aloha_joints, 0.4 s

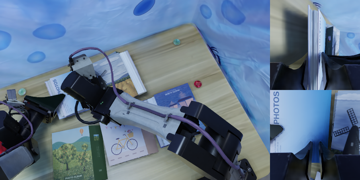R joints 39 119 81 -9 15 30, 424 74 56, 67 21 -71, 12 -98 -17, 13. L joints 10 121 49 45 48 -53, 445 164 47, 72 -62 -31, 4 -40 91, 22. Camera 149 -2 762, 30 -11 -95, -38 -93 -1
[0.181, 2.106, 0.849, 0.780, 0.833, -0.924, 0.26, 0.675, 2.082, 1.412, -0.151, 0.258, 0.517, 0.15]

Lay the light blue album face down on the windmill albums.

[0.187, 2.107, 0.832, 0.799, 0.859, -0.937, 0.00, 0.672, 2.092, 1.386, -0.207, 0.275, 0.508, 0.14]
